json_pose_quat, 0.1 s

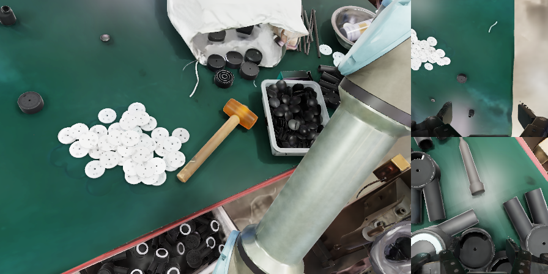R 540 -709 41, -5 -12 -99, -92 40 0, 64. L 372 322 447, 51 0 -86, -2 100 -1, 87. Camera 82 7 781, 44 -26 -86, -28 -95 14
{"right": {"position": [0.540, -0.709, 0.041], "rotation": [0.055, 0.546, -0.835, 0.038], "gripper": 0.064}, "left": {"position": [0.372, 0.322, 0.447], "rotation": [0.262, -0.010, 0.965, -0.005], "gripper": 0.087}}

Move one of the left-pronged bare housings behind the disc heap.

{"right": {"position": [0.549, -0.712, 0.037], "rotation": [0.055, 0.549, -0.833, 0.038]}}
